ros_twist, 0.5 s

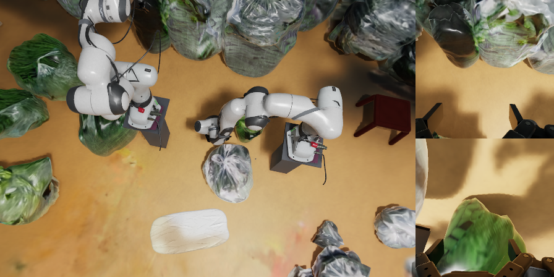R 71 -54 188, 32 -57 -76, 87 50 -1, 88. L 344 527 905, 48 0 -88, 1 -100 1, 88. Camera -595 -11 1901, 32 5 -95, 20 -98 2

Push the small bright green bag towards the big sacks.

right_twist: {linear: {x: 0.030, y: -0.069, z: -0.064}, angular: {x: -0.04, y: -0.02, z: 0.05}}
right_gripper: {position: 0.088}
left_twist: {linear: {x: 0.000, y: 0.000, z: 0.000}, angular: {x: 0.00, y: 0.00, z: 0.00}}
left_gripper: {position: 0.088}
